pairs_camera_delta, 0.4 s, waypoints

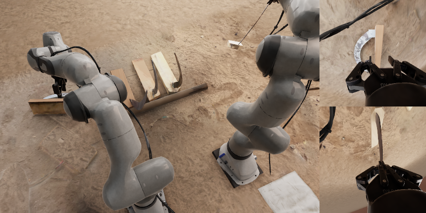R 545 -517 1076, -4 10 99, -81 -59 3, 4. L -543 -72 1214, -13 78 62, 2 62 -78, 65. Camera 1132, 0 -52 -86

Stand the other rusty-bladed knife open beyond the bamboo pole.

R: position x=-113 y=-27 z=+11 rotation rx=+2.8 ry=-6.7 rz=-12.0 grip=-4 | L: position x=+0 y=+0 z=+0 rotation rx=+0.0 ry=+0.0 rz=+0.2 grip=-1
